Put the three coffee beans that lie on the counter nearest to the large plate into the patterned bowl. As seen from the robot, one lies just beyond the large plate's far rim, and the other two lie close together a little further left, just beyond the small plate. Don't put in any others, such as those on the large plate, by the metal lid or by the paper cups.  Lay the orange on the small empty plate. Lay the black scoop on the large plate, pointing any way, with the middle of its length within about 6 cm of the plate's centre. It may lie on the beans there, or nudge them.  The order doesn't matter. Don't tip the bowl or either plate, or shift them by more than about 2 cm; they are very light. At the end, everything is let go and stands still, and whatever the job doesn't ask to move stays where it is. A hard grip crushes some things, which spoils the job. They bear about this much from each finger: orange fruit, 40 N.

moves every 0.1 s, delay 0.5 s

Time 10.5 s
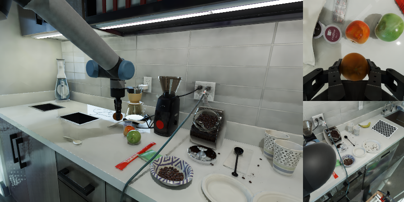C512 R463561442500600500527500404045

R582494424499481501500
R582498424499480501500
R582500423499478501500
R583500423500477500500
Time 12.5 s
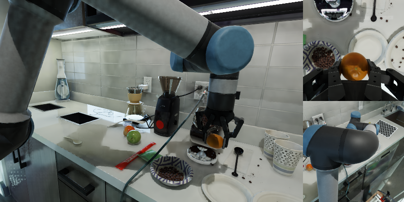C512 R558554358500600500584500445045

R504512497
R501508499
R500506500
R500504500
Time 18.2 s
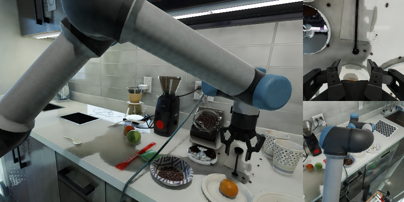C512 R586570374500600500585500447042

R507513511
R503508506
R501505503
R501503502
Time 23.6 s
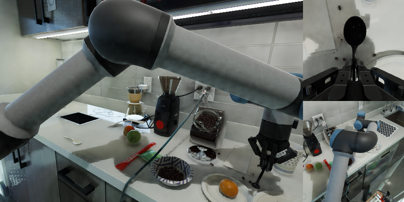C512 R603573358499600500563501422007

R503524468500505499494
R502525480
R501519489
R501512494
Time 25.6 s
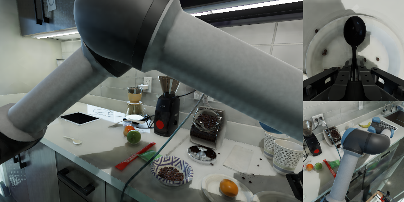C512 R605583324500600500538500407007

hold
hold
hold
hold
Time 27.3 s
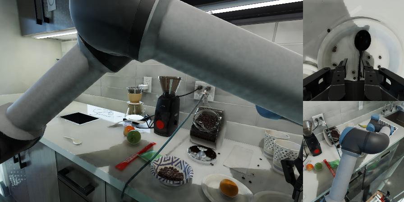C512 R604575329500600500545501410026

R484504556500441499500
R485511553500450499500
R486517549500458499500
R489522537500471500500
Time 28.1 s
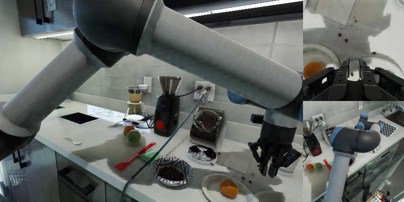C512 R598573354500600500597500478016

R498510503
R498508502
R498507502
R498506502
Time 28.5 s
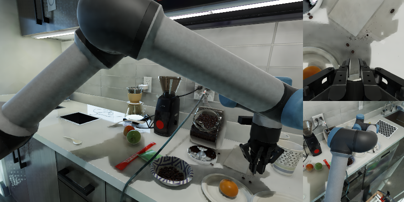C512 R596577361500600500600500496016

R499504501
R499502501
hold
hold
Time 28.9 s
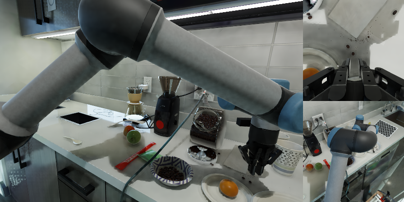C512 R596579362501600500600499497016

hold
hold
R500505501
R500512503
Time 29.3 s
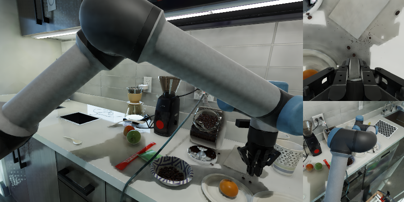C512 R595580362500600500600500498016

R500518504
R500521504
R500521503
R500519502
R500516501
R500513501
R500509501
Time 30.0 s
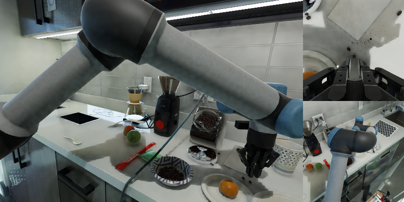C512 R595582363500600500600500498016

R500506501
R500504500
R500502500
hold
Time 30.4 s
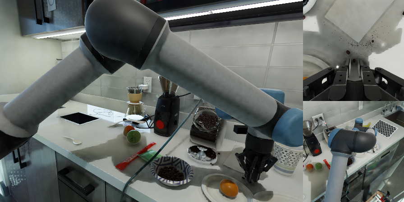C512 R595587364500600500600500498016

hold
hold
hold
R500499500500500500484
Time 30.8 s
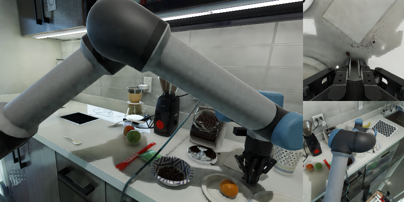C512 R595589364500600500600500498016

R500499500500500500484
R500499500500500500484
hold
R499498500500500500493
R499498500500500500493
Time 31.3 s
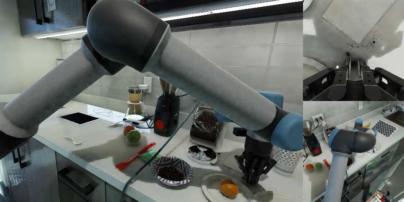C512 R595589364500600500600500498016

R499498500500500500493
R499498500
hold
hold
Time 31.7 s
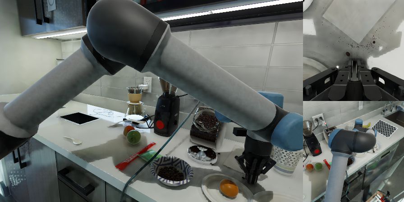C512 R595589364500600500600500498008

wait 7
R500498500
hold
R499485500
R499473500
R485454500
R472438501
R445443501500497500493
R422454502500494500493
R404469503500488500493
R393481503500484499493
R387489503500481499493
R385493503500480499493
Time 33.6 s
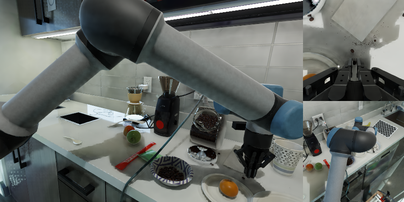C512 R592581364500600500600500498008

R390499503500483499493
R396503502500486499493
R416515502500491499493
R433525501500494499493
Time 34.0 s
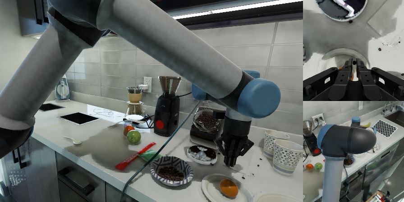C512 R571573365499600500600501506008

R456529501500497499493
R473530500
R486522500
R494514500
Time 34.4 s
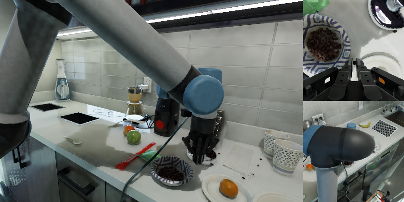C512 R544573366499600500598501520008

R497507500
R499503500
hold
hold
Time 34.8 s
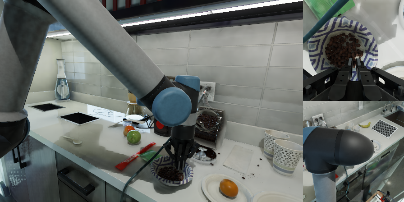C512 R531580366499600500597500523008

hold
hold
R500500500500500500514
R500500500500500500508
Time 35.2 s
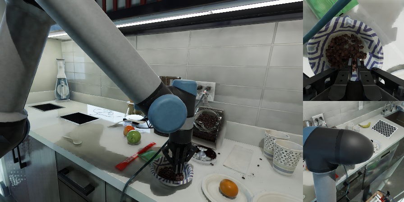C512 R530582366500600500597500524008

R500500500500500500508
R500500500500500500508
hold
hold
hold
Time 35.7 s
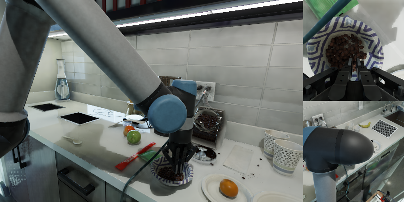C512 R530582366500600500597500524008

hold
hold
hold
hold
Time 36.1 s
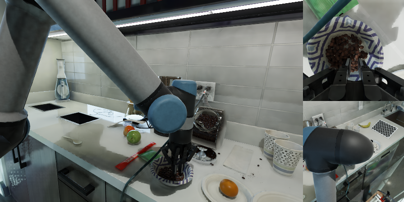C512 R530582366500600500597500524016

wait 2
R502489500
R503478500
R522469501
R540462501
R564468502
R583475502
R595485502
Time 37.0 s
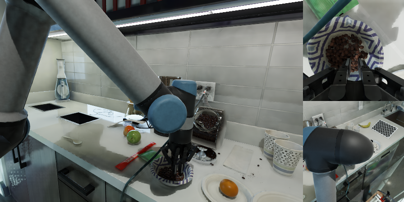C512 R530582366500600500597500524016

R603491502
R605495501
R605497501
R598501501
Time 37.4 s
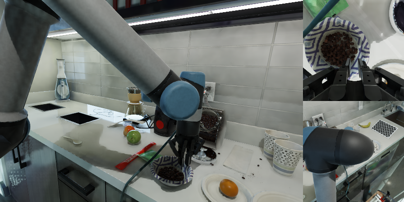C512 R538575366500600500597500524016

R591504501
R576512500
R562519500
R543523499
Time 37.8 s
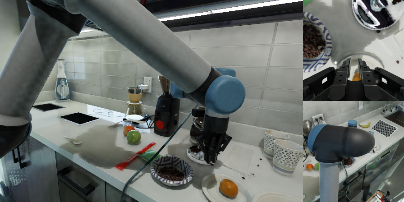C512 R562572367500600500597500524016

R528525499
R516519498
R508513498
R505507498
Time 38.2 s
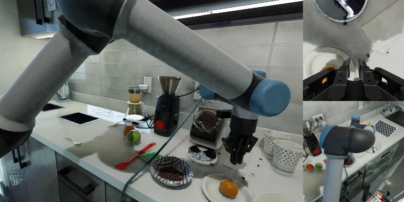C512 R584573368500600500597500524016

R503503499
R503501499
R503500499
R502499499
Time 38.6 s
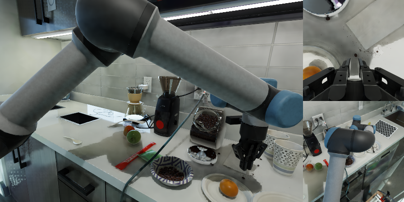C512 R591579368500600500597500524016

R502499499
hold
hold
hold
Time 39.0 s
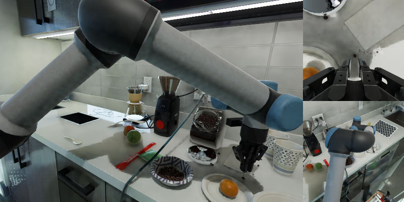C512 R592580368500600500597500524016

hold
hold
R498507502
R497514505
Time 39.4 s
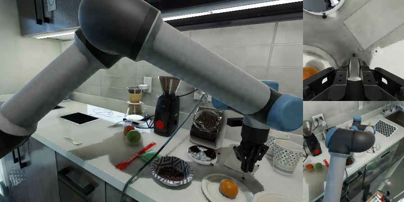C512 R593580367500600500597500524016

R497519506
R497523507
R497522506
R497521504
R497518503
R497515502
R497511502
